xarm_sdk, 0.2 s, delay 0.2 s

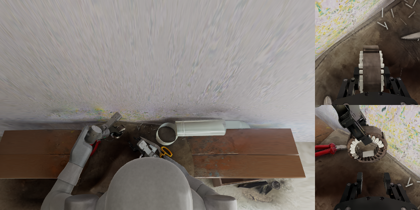R 385 126 125, 64 72 -28, 75 -67 0, 36. L 454 225 144, 39 -35 -85, -66 -75 0, 39. Camera 50 -9 1339, 44 -2 -90, 0 -100 2
right.set_servo_cartesian([385.4, 126.0, 124.7, -179.5, -73.9, 47.8])
right.set_gripper_position(444)
left.set_servo_cartesian([453.7, 225.4, 143.9, 179.9, -31.8, -41.1])
left.set_gripper_position(472)

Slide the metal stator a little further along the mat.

right.set_servo_cartesian([370.6, 114.9, 147.6, -178.7, -73.9, 47.2])
right.set_gripper_position(446)
left.set_servo_cartesian([470.6, 266.5, 126.2, 179.7, -31.9, -41.4])
left.set_gripper_position(0)
